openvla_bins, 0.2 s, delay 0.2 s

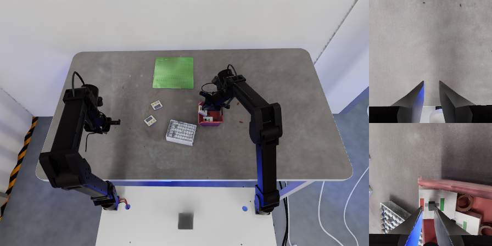R 96 -73 1074, -56 36 74, 82 36 45, 14. L -331 39 926, 2 50 87, 100 0 -2, 18. Camera 968, -2 -49 -87

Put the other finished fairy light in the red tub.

127 128 129 128 128 128 40 128 128 128 128 128 128 52
